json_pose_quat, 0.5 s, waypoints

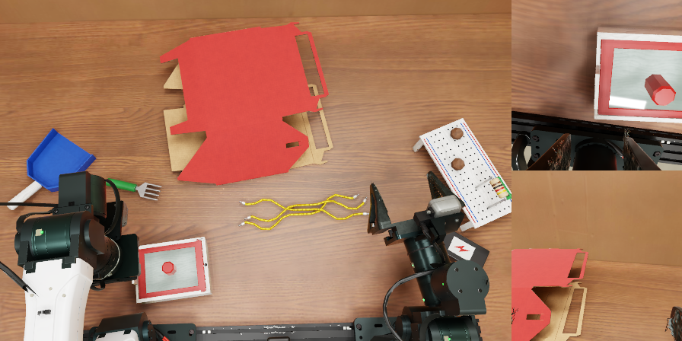R 241 -217 215, 98 19 0, 19 -98 -3, 95. L 129 263 154, -2 -1 -100, 12 -99 0, 34. Camera 29 36 910, 33 -1 -94, -3 -100 0
{"right": {"position": [0.241, -0.217, 0.215], "rotation": [0.077, -0.703, -0.059, -0.704], "gripper": 0.095}, "left": {"position": [0.129, 0.263, 0.154], "rotation": [0.003, 0.998, 0.058, -0.009], "gripper": 0.034}}

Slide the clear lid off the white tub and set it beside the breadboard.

{"left": {"position": [0.125, 0.265, 0.118], "rotation": [-0.002, 0.998, 0.057, -0.006]}}
